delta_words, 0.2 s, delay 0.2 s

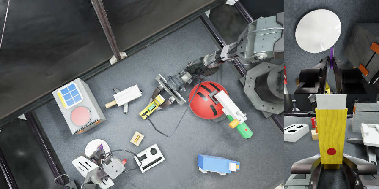R 42 732 78, -74 15 -66, -67 -1 75, 29. L -156 684 -89, 0 83 56, -59 -45 67, 4. Camera 753, 0 99 17, 100 0 0

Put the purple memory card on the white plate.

R right 0 tipaway 0 close 29 L left 18 down 15 near 10 tipaway 1 tipleft 2 close 4
